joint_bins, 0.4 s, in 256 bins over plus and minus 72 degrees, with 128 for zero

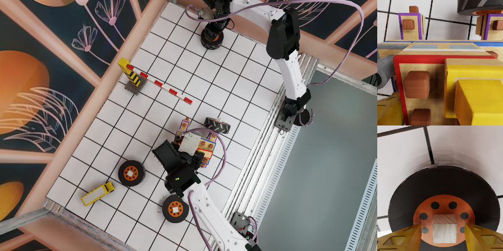R joints -20 137 122 -67 -1 -9, 472 -466 57, 13 -3 -99, -19 -98 0, 42. L joints -26 103 88 -59 23 54, 329 77 158, 6 -46 -88, -99 -12 0, 63. Camera 302 123 924, 8 -16 -98, -89 -46 0

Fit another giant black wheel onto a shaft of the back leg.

128 128 128 129 128 128 20 128 128 128 128 128 128 139
